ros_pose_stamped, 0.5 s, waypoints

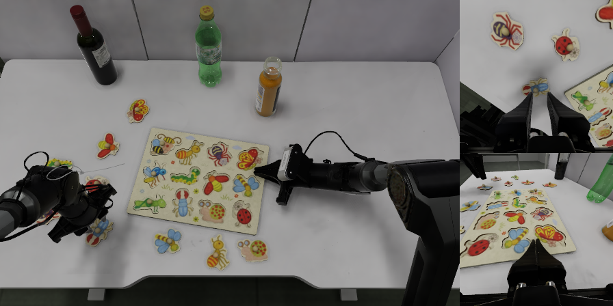R 361 -77 17, 23 85 -46, 96 -27 0, 0. L 226 280 51, 0 0 -100, 72 -69 0, 26. Camera 9 -3 847, 44 0 -90, 1 -100 1
right_pose: {position: {x: 0.3607, y: -0.0774, z: 0.0173}, orientation: {x: -0.681, y: -0.518, z: -0.411, w: 0.315}}
right_gripper: {position: 0.0000}
left_pose: {position: {x: 0.2257, y: 0.2800, z: 0.0507}, orientation: {x: -0.920, y: -0.392, z: -0.001, w: 0.002}}
left_gripper: {position: 0.0264}

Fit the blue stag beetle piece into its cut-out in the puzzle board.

right_pose: {position: {x: 0.3597, y: -0.0811, z: 0.0105}, orientation: {x: -0.689, y: -0.519, z: -0.401, w: 0.308}}
left_pose: {position: {x: 0.2187, y: 0.2834, z: 0.0448}, orientation: {x: -0.913, y: -0.409, z: 0.008, w: 0.002}}
left_gripper: {position: 0.0273}
